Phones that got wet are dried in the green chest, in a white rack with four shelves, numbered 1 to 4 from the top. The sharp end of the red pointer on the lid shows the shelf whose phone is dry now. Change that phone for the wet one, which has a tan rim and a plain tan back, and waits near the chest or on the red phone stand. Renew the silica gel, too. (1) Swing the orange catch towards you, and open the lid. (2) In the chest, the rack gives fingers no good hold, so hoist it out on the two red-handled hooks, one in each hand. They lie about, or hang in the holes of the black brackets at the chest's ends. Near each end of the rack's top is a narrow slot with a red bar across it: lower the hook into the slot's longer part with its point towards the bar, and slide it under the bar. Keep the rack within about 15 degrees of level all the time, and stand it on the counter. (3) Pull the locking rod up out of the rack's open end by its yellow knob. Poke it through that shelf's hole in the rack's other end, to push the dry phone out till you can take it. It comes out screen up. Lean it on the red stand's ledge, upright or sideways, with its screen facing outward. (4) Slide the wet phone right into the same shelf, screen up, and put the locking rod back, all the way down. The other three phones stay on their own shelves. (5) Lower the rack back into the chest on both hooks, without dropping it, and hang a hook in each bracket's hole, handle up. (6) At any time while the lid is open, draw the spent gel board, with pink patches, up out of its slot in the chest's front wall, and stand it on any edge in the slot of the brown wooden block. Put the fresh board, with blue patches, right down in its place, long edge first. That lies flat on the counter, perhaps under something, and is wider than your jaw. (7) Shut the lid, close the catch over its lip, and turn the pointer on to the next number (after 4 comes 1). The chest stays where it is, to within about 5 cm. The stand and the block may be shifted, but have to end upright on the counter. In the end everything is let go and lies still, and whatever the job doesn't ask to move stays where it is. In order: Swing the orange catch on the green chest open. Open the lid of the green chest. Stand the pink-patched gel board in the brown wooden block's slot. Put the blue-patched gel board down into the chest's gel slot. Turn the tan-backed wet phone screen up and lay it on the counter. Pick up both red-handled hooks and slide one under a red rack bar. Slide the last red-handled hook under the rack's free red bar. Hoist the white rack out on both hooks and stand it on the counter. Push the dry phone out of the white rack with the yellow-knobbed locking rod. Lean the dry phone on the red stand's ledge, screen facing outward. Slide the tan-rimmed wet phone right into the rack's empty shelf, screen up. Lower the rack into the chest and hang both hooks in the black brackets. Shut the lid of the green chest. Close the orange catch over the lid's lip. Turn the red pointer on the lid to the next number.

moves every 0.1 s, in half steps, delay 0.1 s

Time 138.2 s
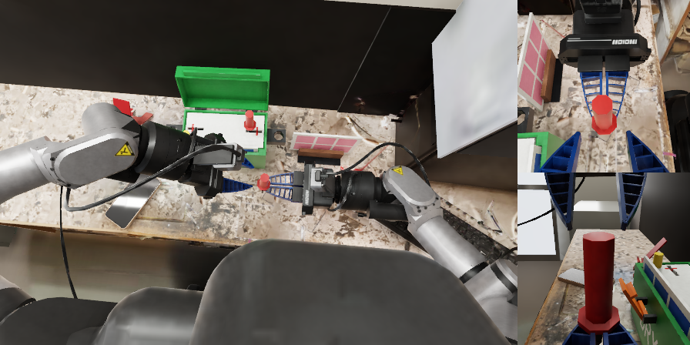C575 R502685292401507509509499600005e595644233 L498669292574567493490500400036e393607261

L518510502500514500500
L518508502500514500500
L514506500498512500500
L514506500498506500494
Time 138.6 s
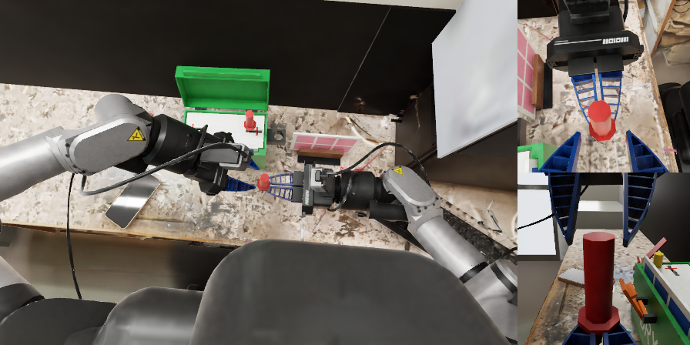C575 R502685292401507509509499600005e595644233 L500671292572568485480499402036e397610265

L512508498500504500494
L512508498
L510508499500504500500
L510506499
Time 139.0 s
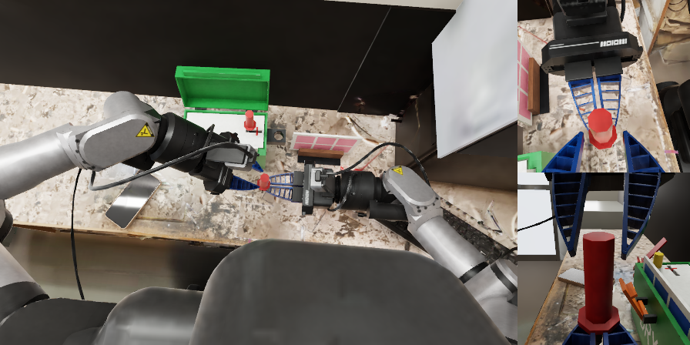C575 R502685292401507509509499600005e595644233 L502672291571568483477499403031e399612267

L510506499500504500500
L508506499
L508506499500504500500
L508506499
